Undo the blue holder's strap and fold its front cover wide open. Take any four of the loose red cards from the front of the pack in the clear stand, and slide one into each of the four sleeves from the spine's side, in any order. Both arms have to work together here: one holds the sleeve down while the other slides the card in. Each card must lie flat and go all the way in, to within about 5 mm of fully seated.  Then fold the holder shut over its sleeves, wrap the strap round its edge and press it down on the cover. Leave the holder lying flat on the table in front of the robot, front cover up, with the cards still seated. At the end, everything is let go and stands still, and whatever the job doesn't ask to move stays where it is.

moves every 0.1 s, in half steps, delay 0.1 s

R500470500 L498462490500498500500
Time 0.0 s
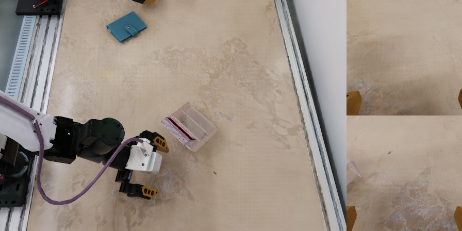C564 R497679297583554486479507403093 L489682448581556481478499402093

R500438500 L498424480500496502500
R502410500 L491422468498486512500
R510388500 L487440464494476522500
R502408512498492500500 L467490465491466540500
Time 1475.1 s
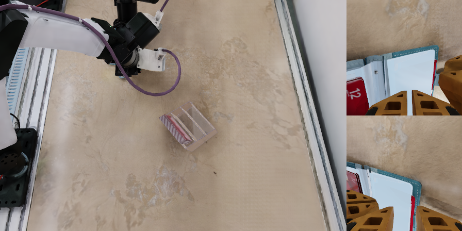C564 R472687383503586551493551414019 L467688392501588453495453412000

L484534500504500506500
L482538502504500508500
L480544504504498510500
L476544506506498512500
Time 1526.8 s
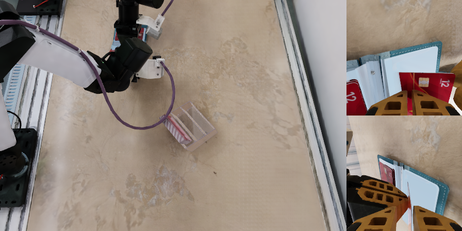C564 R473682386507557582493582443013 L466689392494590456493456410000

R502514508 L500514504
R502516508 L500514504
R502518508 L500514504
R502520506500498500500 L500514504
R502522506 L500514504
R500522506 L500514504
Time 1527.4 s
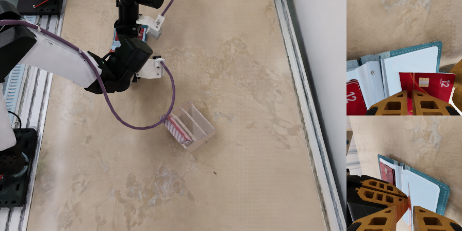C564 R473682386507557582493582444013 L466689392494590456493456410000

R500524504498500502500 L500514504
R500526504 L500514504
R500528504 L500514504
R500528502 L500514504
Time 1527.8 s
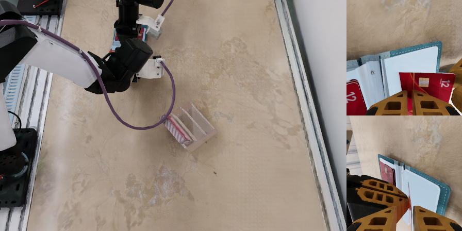C564 R473682386507556582493583444013 L466689392494590456493456410000

R500526502 L500514504
R500526502 L500514504
R500526502 L500514504
R500526502 L500514504
R500526502 L500514504
R500526502 L500514504
R500526502 L500514504
R500526502 L500514504
R500526502 L500514504
R500528502496500504500 L500514504
R500530500494500504500 L500514504
R500534500494500504500 L500514504
R500534500494500504500 L500514504
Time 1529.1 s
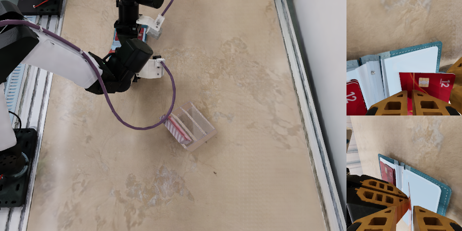C564 R473682387506556583493583445013 L466689392494590456493456410000

R500536500494500506500 L500514504
R500536498492502506500 L500514504
R500536498492502506500 L500514504
R500536496492502506500 L500514504
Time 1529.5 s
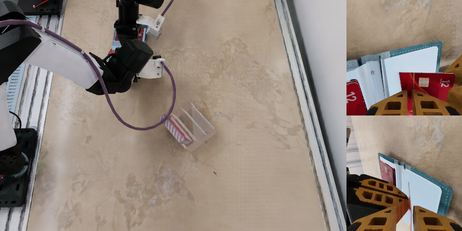C564 R472683387505555583494584445013 L466689392494590456493456410000

R500536496492502504500 L500514504
R500536496490502504500 L500514504
R500536496490504504500 L500514504
R500536496490504506500 L500514504
R500536496490504506500 L500514504
R500536496490504504500 L500514504
R500536496490504504500 L500514504
R500536496490504506500 L500514504
R500536496490504504500 L500514504
R500536496490504504500 L500514504
R500536496490502504500 L500514504
R500536496490504504500 L500514504
R500536496490504506500 L500514504
R500536496490504506500 L500514504
R500536496490504504500 L500514504
R500536496490504504500 L500514504
R500536496490504506500 L500514504
R500536496490504504500 L500514504
R500536496490504504500 L500514504
R500536496490504504500 L500514504
R500536496490504504500 L500514504
R500536496490504504500 L500514504
R502532494490504504500 L500514504
R504526492492504504500 L500514504506502498500
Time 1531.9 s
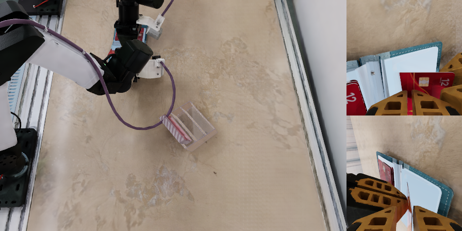C564 R471684388504555583494583445013 L466689392494590456493456411000

R508518490492506502500 L500512504506502498500
R508518490492506502500 L500512504506502498500
R508518490492506502500 L500512504506502498500
R508518490492506502487 L500512504506502498500
R508518490492506502487 L500512504506502498500
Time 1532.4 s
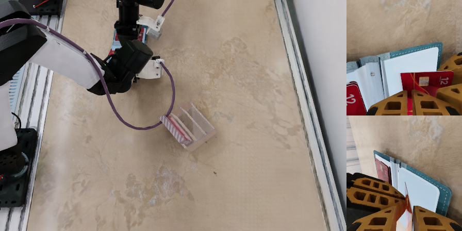C564 R471685388503556583493583445008 L466689392494590456493456411000

R510510492494504500500 L500512504506502498500
R508512490494504502500 L500512504506502498500
R508512490494506502500 L500512504506502498500
R508512490494506502500 L500512504506502498500
R508512490494506502500 L500512504506502498500
R508512490494506502500 L500512504506502498500
R508512490492506502500 L500512504506502498500
R508512490492506502500 L500512504506502498500
R508514490492506502500 L500512504506502498500
R508514490492506502500 L500512504506502498500
R508514490492506502500 L500512504506502498500
R508514490492506502500 L500512504506502498500
R508514490492506502500 L498512504506502498500
R508512490494504502500 L498512504506502498500
R508512490494504502500 L500512504506502498500
R508512490494504502500 L500512504506502498500
R508512490494506502500 L500512504506502498500
R508512492494506502500 L500512504506502498500
R508512492494504502500 L500500508
R508512490494504502500 L500486510504502498500
R508512492494504502500 L500476512
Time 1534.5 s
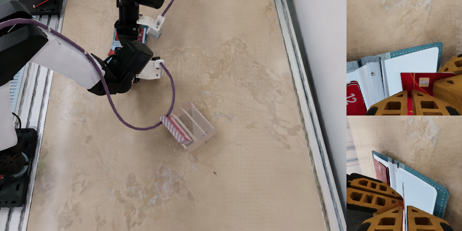C564 R471686388503556583493583445001 L466689392494590456494456411000

R508512492494506502500 L498466514
R506508488494504502500 L500462520508502496500
R502506484494504502500 L498458526512502494500
R500500480492504502500 L479460534520500492500
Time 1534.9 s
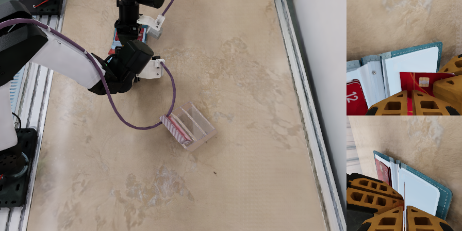C564 R471685388503555583493583445000 L466689392493590457493457410000

R498494474492504504500 L465462541530498493500
R497488468492504504500 L461464537530498491500
R495480464492504504500 L457474537530496493500
R495478458494502502500 L471494533524496494500
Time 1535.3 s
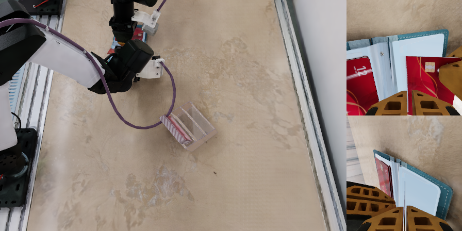C564 R471684388502556583492583444000 L463687395496594467491467406000

R497478452498502498500 L488504526518494494500
R499484446502502494500 L496498520512496494500
R493488442506500494500 L500492514508496494500
R487494440506498494500 L498484510504498496500
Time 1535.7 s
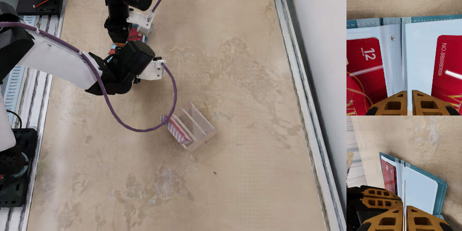C564 R472681384505556583492583445000 L460689397497596474492473404000

R487492446508498492500 L498480508
R489488456508496492500 L496480508
R489486462508496492500 L498480508
R489486466506496492500 L498480508
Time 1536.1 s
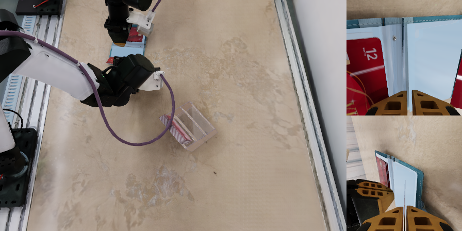C564 R472682377505554584492584447000 L460689397497596474492474404000

R487488466506498492500 L498480508
R487490468506498492500 L498480508
R489490468506498494500 L498480508
R488490474504498494500 L498480508
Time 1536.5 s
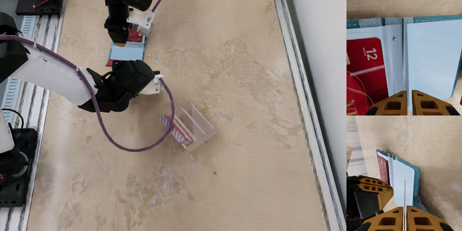C564 R472681374506552585493585448000 L460689397497597474492474404000

R488490480504498494500 L498480506
R488494482500498496500 L498482506
R488498482498500500500 L496488506
R488500484 L494496506
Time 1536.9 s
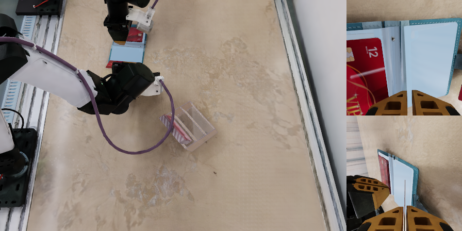C564 R472681373506551586494586449000 L461686397500596474492474404000

R488498484 L494500506
R488498482 L496500504
R490498482 L496500504
R488500482 L496500504
R488498484 L496500504
R488498482 L496500504
R488498482 L496500502
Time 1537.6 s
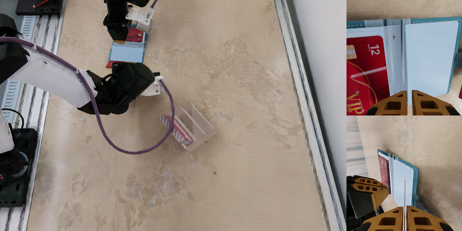C564 R472681373506551586494586449000 L461686398499597474492474404000

R488498482
R488498484
R488498484
R488500484
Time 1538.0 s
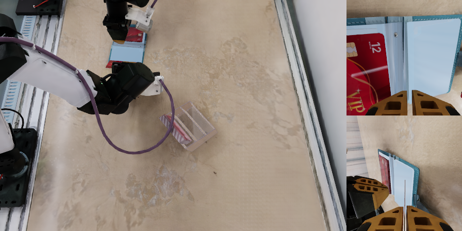C564 R472681373506551586495586449000 L460686398499597475492475404000

R488504484
R488506484
R490504486
R490504488
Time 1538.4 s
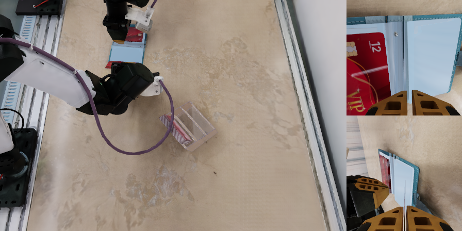C564 R472680373506551586495586449000 L460686398499597475492475404000

R490504490
R490504490
R490504490
R490504490
R490502490
R492502490
R494502492
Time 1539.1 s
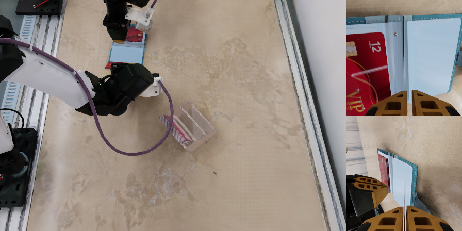C564 R471681372506551586494586449000 L460686398499597475492475404000

R494502494
R494502494
R494502494
R494502494
R494502494
R494502494
R496502496
R496500498
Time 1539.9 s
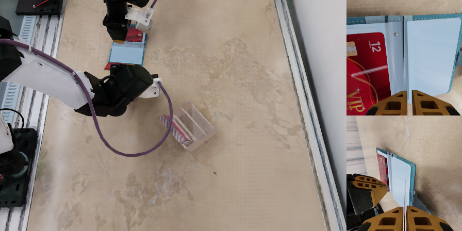C564 R471681372506552585494585448000 L460686398499597475492475404000

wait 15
L500510500
L500520500
L500524498
L500528500
L498532500
L498536502
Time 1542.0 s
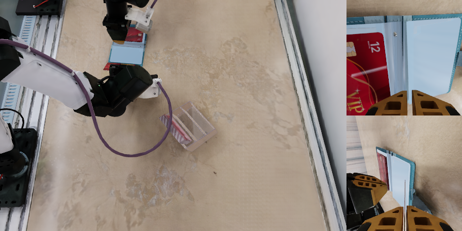C564 R471681371506552585494585448000 L460687398499597475492475404000

L498538502
L498540502
L498542502
L498542502
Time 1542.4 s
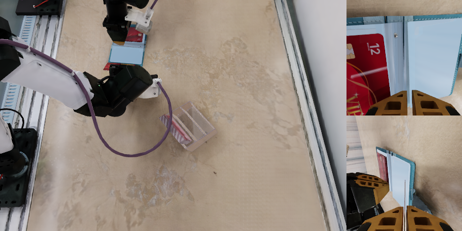C564 R471681371506552585494585448000 L460688398500597474492474404000

L498540502
L498534502
L498528502
L496524504
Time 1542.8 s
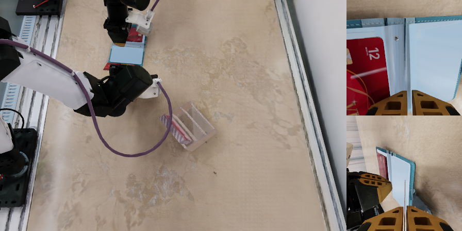C564 R471681371506552585494585448000 L460689398500597474492474404000

L496524504
L496524504
L496524504
L496524504
L496522504
L498518502
L496512502
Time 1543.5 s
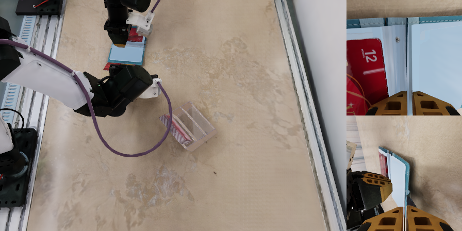C564 R471681371506552585494585448000 L460691398499597474492474404000

L496512504
L496512504
L496512504
L496512504
L496512504
L496510504
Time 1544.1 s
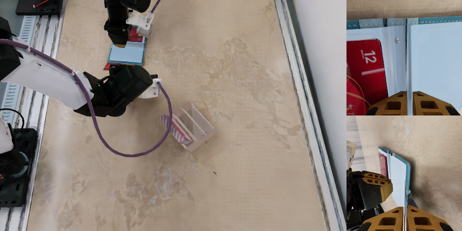C564 R471681371506552585494585448000 L460691397500597474492474404000

L496510504
L496510504
L496510506
L496510506
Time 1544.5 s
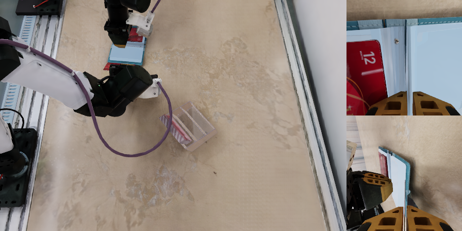C564 R471681371506552585494585448000 L461691397500597474492474404000

L496510506
L496510506
R502506504500504500500 L496510506
R504510508 L496510506
R506510508500506500500 L496510506
R512508512500510498500 L496510506
R512512516498512498500 L496510506
R512512514498510500500 L496510506
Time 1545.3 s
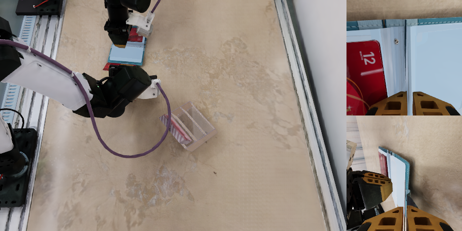C564 R470681372507551586493586449000 L461691397500597474492474404000

R516512510498510498500 L496510506
R518508506498508498500 L496510506
R516506506498506498500 L496510506
R514508506498506500500 L496510506
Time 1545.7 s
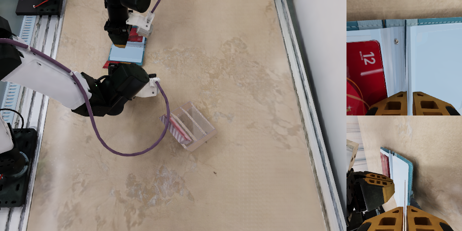C564 R470681373507551586493586450000 L461691397500597474492474404000

R514508504498506500500 L496510506
R514508506498506498500 L496510506
R514508506498506498500 L496510506
R514508504498506498500 L496510506
R514508506498506500500 L496510506
R512508506498506500500 L496510506
R514508504498506498500 L496510506
R514508504498506498500 L496510506
R512508506498506498500 L496510506
R512508506498506498500 L496510506
R512508504498506498500 L496510506
R512508504498506500500 L496510506
R512508504496506500500 L496510506
R512508504496506500500 L496510506
R512508504498506500500 L496510506
R512510504498506500500 L496510506
R512510504496506500500 L496510506
R512508504496506500500 L496510506
R512510504496506500500 L496510506
R512510504496506500500 L496510506
R512508504498506500500 L496510506
R512508504498506500500 L496510506
R512508504496506500500 L496510506
R512508504496506500500 L496510506
R518512514496506498500 L496510506
R522514522498508498500 L496510506
R524514522498508498500 L496510506
R526514524498508498500 L496510506
R528512527498508496500 L496510506
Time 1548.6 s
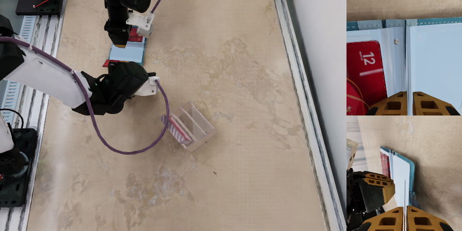C564 R470681374507551586493586450000 L461691397500597474492474404000

R528508525498508496500 L496508506
R529506529498508494500 L496510506
R531506529498508494500 L496510506
R531506529498508494500 L496510506
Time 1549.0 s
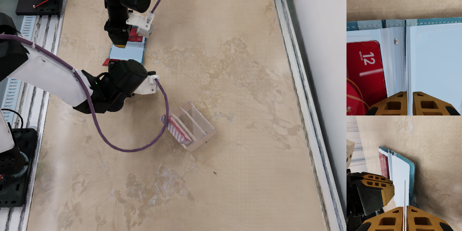C564 R469682376507551586492586450000 L461691397500597474492474404000

R532504527498508494500 L494510506
R534502525500508494500 L494510506
R528500521500506494500 L494508508
R524502518500506494500 L492508508
